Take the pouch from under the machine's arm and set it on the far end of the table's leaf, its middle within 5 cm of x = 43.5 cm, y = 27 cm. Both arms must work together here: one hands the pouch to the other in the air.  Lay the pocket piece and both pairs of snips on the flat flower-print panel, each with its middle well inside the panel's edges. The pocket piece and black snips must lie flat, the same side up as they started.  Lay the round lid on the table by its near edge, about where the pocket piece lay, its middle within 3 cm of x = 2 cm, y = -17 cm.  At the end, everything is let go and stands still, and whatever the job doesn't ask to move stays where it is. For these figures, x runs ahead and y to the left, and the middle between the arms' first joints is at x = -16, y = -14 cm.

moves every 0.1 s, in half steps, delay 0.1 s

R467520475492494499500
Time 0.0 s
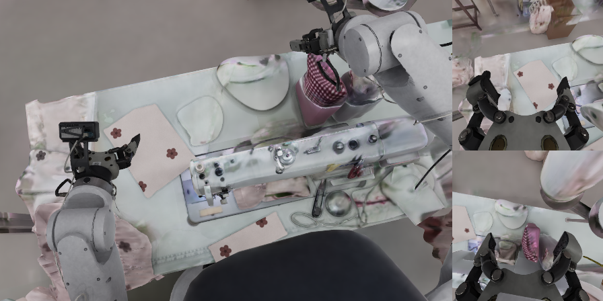C578 R550685351481585549593500537121e617655273 L436704304499557582600497503121e452703181

R432542453484488498500
R411552440482484498500
R409552437482482496500e465488524
R411552438482482496500e462480527
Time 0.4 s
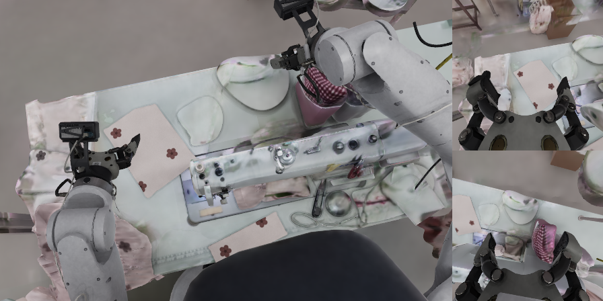C578 R535695340478591536589503545121e611656276 L436704304499557582600497503121e452703181

R418544447485484494500
R416546446483484494500
R413548442483484494500
R411548444485484494500e434486526
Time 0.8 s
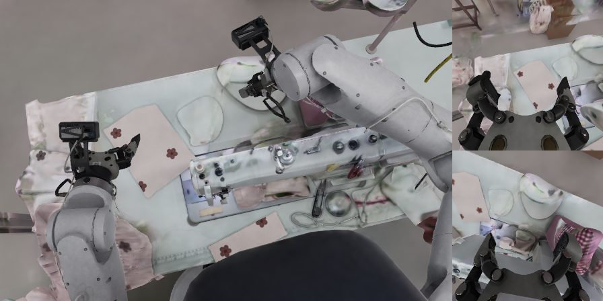C578 R521702330479595525584505553121e603654280 L436704304499557582600497503121e452703181

R411550442483484492500e428480525
R445550460486492486500
R470554468484500484500
R516560470478512481500
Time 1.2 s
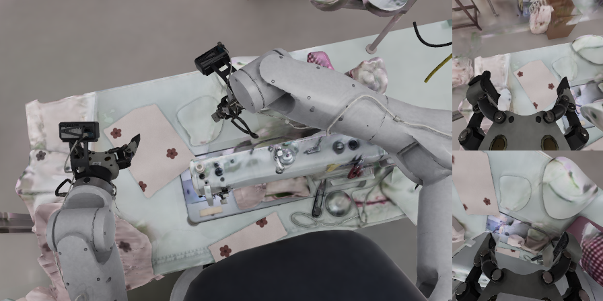C578 R508714320486599510581505558121e590653284 L436704304499557582600497503121e452703181

R548562470476518481500e497486504
R568562473476522483500e514482502
R577558484478524481500
R577558484476524483500
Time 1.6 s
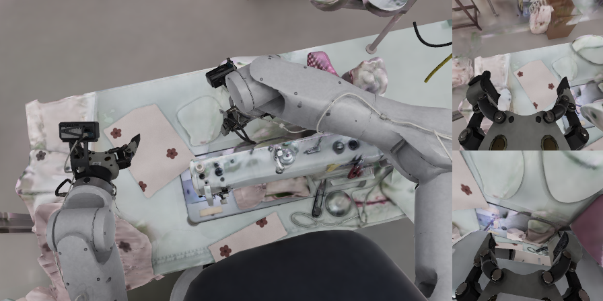C578 R518726313499600493589504545121e588653284 L436704304499557582600497503121e452703181

R574560476474524484500
R570558475476524487500e514500498
R568556477476522487500e510496499
R545530494489512490500
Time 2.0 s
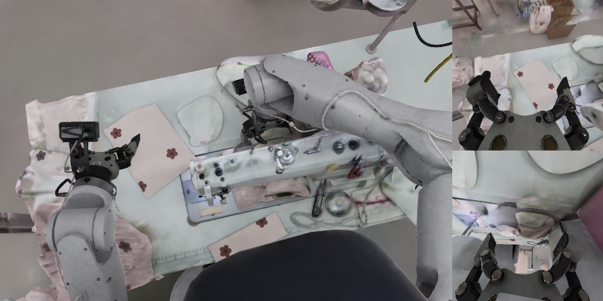C578 R530735307505597476595503532121e590654284 L436704304499557582600497503121e452703181

R516508502
hold
hold
R504528486496486499500
R506556473494472497500
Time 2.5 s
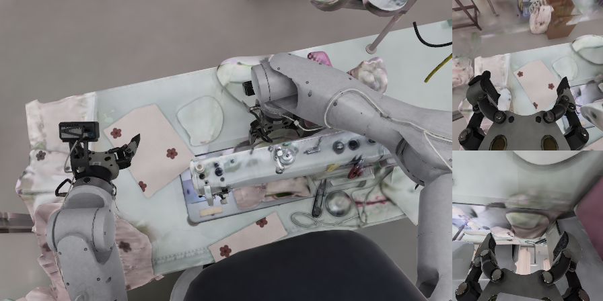C578 R534739307507596473595502532121e590655284 L436704304499557582600497503121e452703181

R506564469495480495500
R503554474496490497500e482506502
R504540486498496500460e488496502
R507528495500498498460
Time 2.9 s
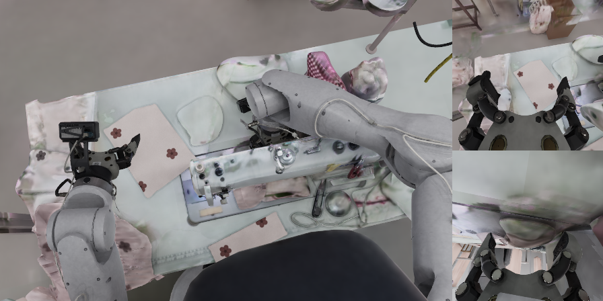C578 R535750301512595471591502542108e588657283 L436704304499557582600497503121e452703181

R502512502502500500460
R500506498500500500460
R500502498500498500460
R500502498500498500460
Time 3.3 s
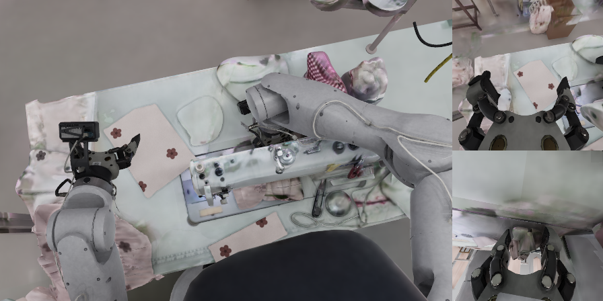C578 R535751302511595471591502542051e587657283 L436704304499557582600497503121e452703181

R502504498500500498460
R502504498500500498460
R502504498500500498460
R502504500
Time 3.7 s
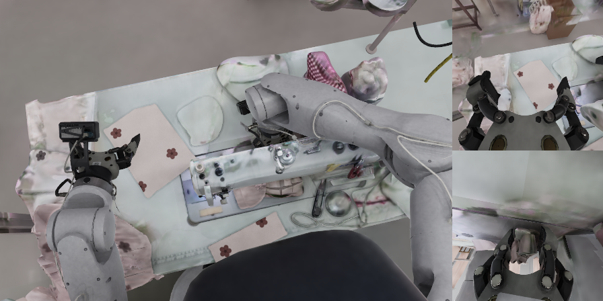C578 R535751302511595471591502542050e587657283 L436704304499557582600497503121e452703181

R504504501
R504504499
R504504499
R504504501
R504504501
R504504501
R504504501
R504504501
R504504501
R500492516
R496482534
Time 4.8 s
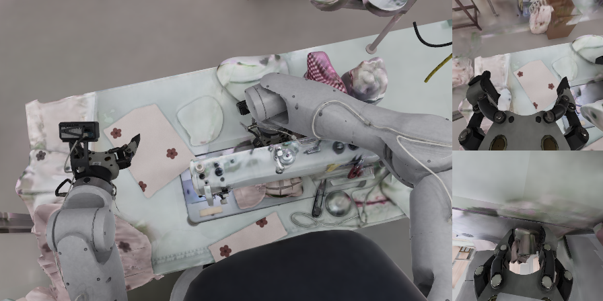C578 R535751302512595471591501542049e586657283 L436704304499557582600497503121e452703181

R488464561510504503490
R480448576517506508490
R480444576526510514460e515456510
R485448569532514514460e534458504
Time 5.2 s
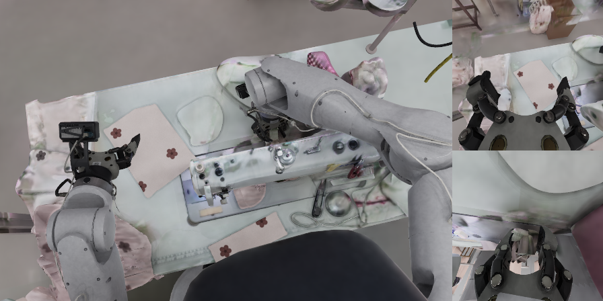C578 R532745313508597479592501539047e585654284 L436704304499557582600497503121e452703181

R491448555535506513460
R484444546534500515490
R479438538534496515490
R479436536534492515490
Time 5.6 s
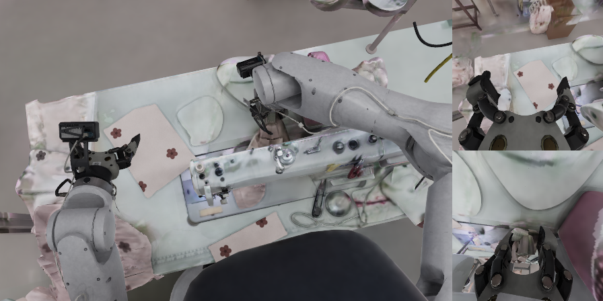C578 R529735325497600507593500536047e594647284 L436704304499557582600497503121e452703181

R476436529532486516490
R474434527532484516490
R467434524530482516490
R459436519528480516490
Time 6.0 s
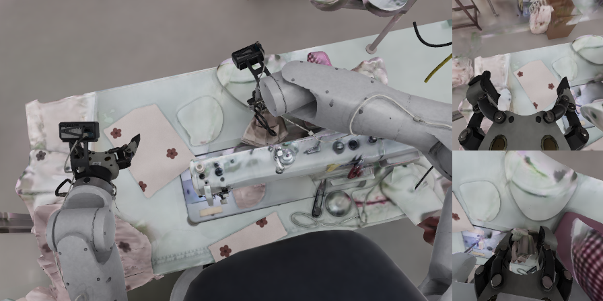C578 R523723331484595528588501547047e602644283 L436704304499557582600497503121e452703181

R449438517526476518490
R444440515524474517490
R438442514524476517490
R432442513522474519490
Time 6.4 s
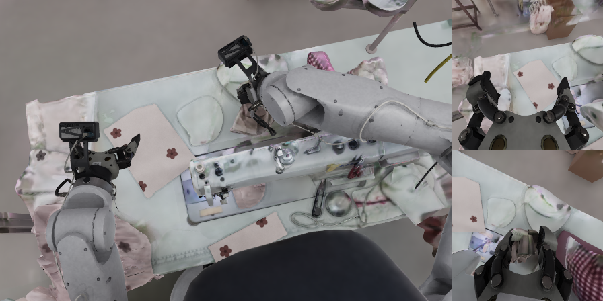C578 R514714335469587539580501560047e604643282 L436704304499557582600497503121e452703181

R424444510520472519490
R420446510518472519490
R414450507516470518490 L525502509510508499500
R412452506516470518490 L550504521522518499500
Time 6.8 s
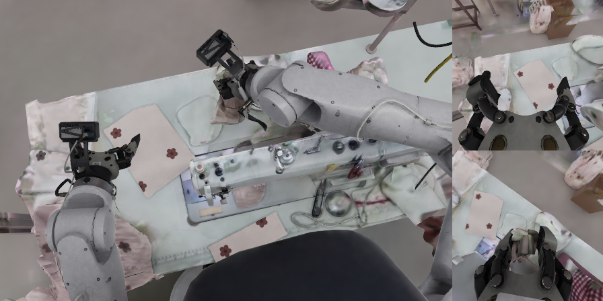C578 R498704337449575542565501576047e602643283 L437704305499555583600498502121e452703180

R410454506513470520490 L564516521522522499500
R410454506511470520490 L564518519521522497500
R410452506510470519490 L564516521521522497500
R408452506510470519490 L562516520523520497500
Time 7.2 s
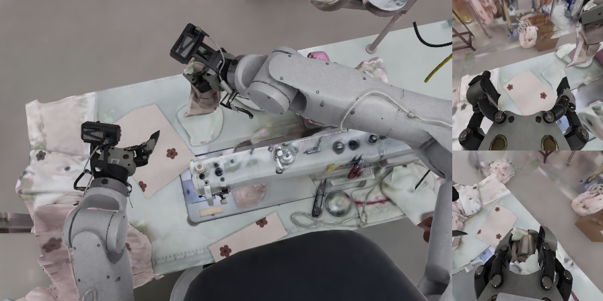C578 R480695339431563535546501589047e595644285 L449704310513539591599497486121e453702176

R408452508509470521490e438518508 L562514520523520495500
R408454506507470521490e431520505 L562516520521522495500
R443474503502484514490 L535512513510512497500
R480490501 L510508503
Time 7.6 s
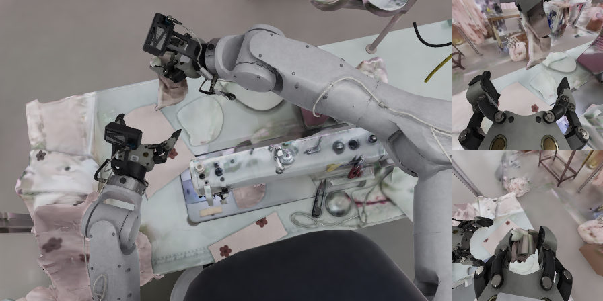C578 R462686340416550521525501597047e584646286 L462707314528523593596497472121e452702175

R496498499
R498494502
R498494500
R498494500
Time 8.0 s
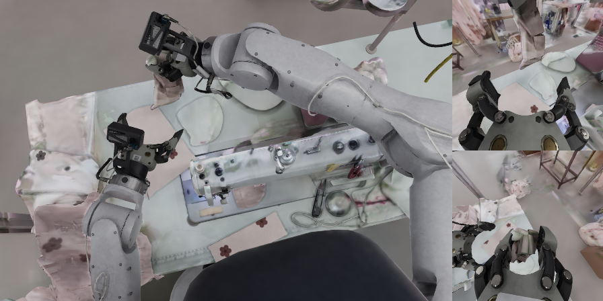C578 R461686340416550521525501597047e582647286 L462706314528523593596497472121e452702176

R498496500
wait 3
L513498536506500499500
L527498570513500496500
L532498581513502496500
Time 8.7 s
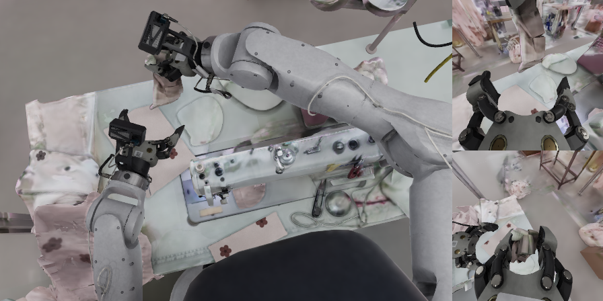C578 R461686340416550521525501597047e582647286 L463706319528520594596498472121e453703179

L526500578510500497500
L519498567508500497460
L519498553506502497460
L508498527504500499460
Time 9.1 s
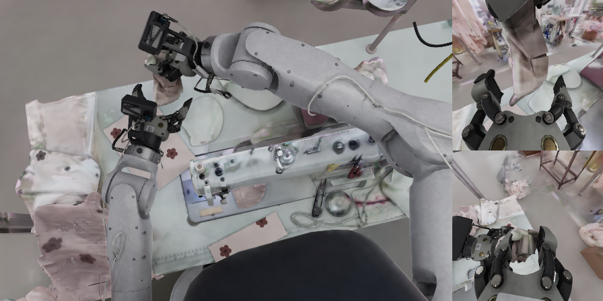C578 R461686340416550521525501597047e582647286 L468706334529512595596498471089e455704192

L503498508502500500460
L498498502500500500460
R500504498 L496496503500500500460
R501506496 L494494503502498500460
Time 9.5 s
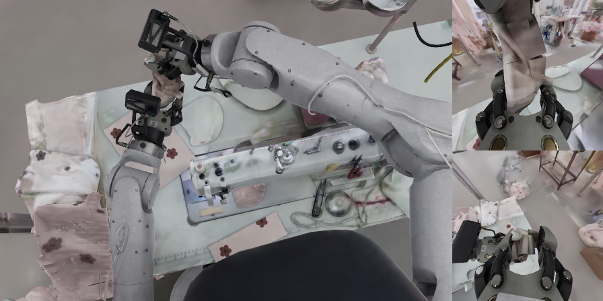C578 R461685341416549522525501597047e582646286 L469707335529512595596498471042e455703195

R501506496 L494490503502498498464
R500506498 L494490503502498498468
R500506498 L496492503502498500468
R502506498 L496492503502498500469
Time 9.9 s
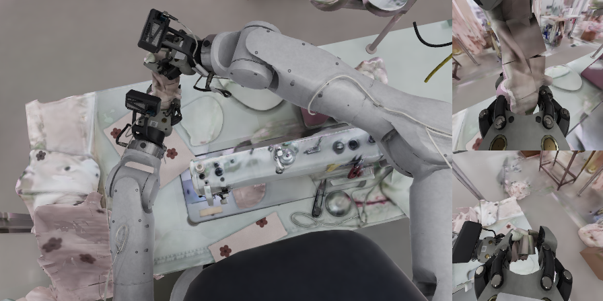C578 R461685341415549522525501597047e582646286 L469707335529512595596498471032e455703195

R503508496 L496492501
R503508496 L498494502
R503510496 L498496502
R503510496
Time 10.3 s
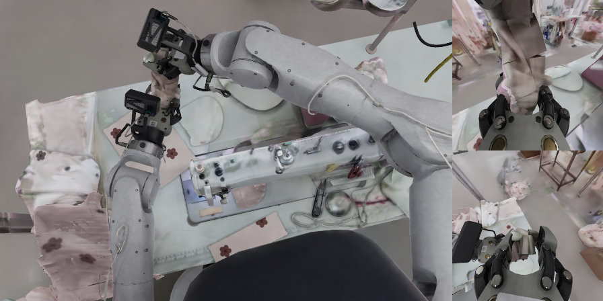C578 R461684341415548522525501597047e582646286 L469707335529512595596498471031e455703195

R504510497
R504512497
R504512499
R504512499
R504512499
R504512497501500496535
R504512497501500496535
R504512499498500498528
R506514499498500498509 L506502499
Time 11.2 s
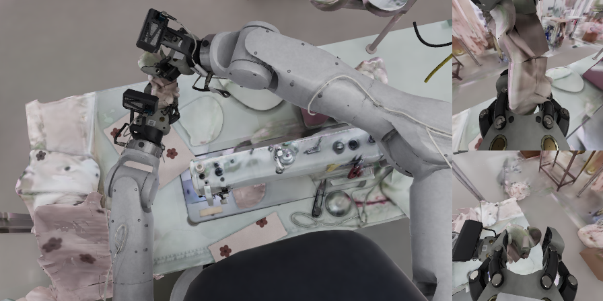C578 R460684340415548522525501597075e582646286 L468706336528511595596498472030e455703195

R506514501 L506504497
R506512501 L504504497
R506512501 L502504498
R535490493 L500504498
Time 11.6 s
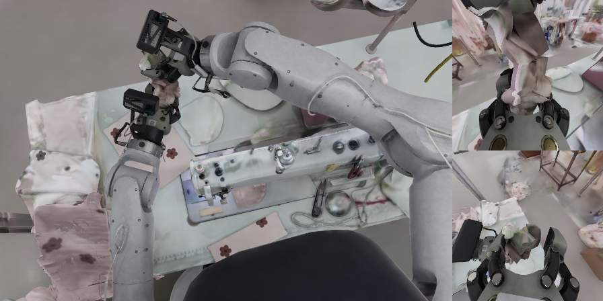C578 R460684340415549521525501597079e585646286 L469706336528511595596498472030e455703195

R565468484
R583464465502496500500 L470504496490492497490
R585472441502490500500 L443506492483484494490
R573482419502484502500 L427510486477480491490
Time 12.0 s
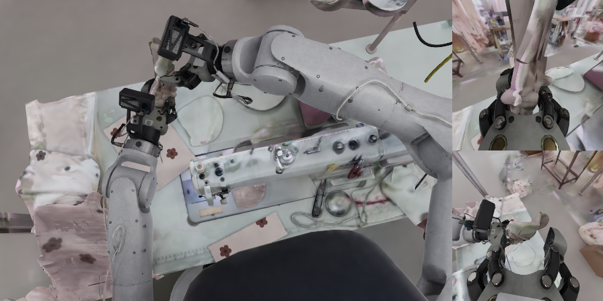C578 R472681333416550518522501598080e596645284 L464706336525515596597496476030e455703195

R566484416503484506500 L421522483473478490490
R562490411503482506500 L417518485473476490490
R561498407503482506500 L419516485473476488490
R557498407503482506500 L423514486478476487490
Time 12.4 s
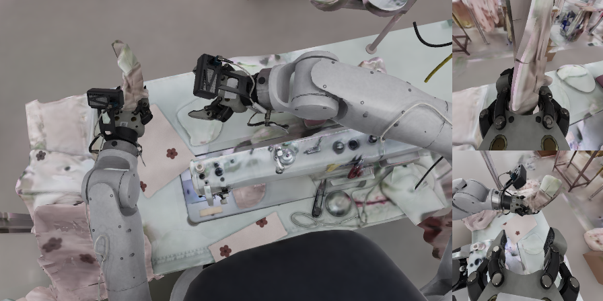C578 R487681312412548506507500600080e614645276 L445709332508533594599484497030e456703195

R555502406501482504500 L423514486478476485490
R555502408501482506500e561512450 L425520486478476483490
R553502406501480506500e560512445 L427518488480476483490
R553504406499480506500 L431524487480476481490
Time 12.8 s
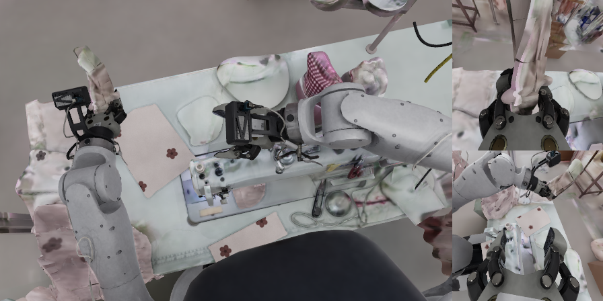C578 R497683294412546495493499600080e626646268 L430711330497545589596475516030e457703199

R551502406499480508500 L433528485483474480490
R551504406499480508500 L435532485483474478490
R551508406497478506500 L437534486483476478490
R549512406495476505500 L439534486487476478490
